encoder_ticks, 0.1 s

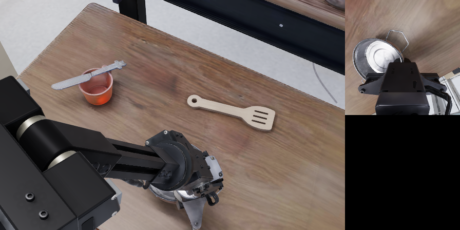R joints -16 10 49 21 26 9, 235 -40 42, 13 13 -98, -67 -72 -18, 8. Camera 30 -148 635, 45 28 -84, 53 -85 0
1867,2165,2600,2285,2346,2150,8

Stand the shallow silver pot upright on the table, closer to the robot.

1855,2194,2600,2297,2334,2135,0
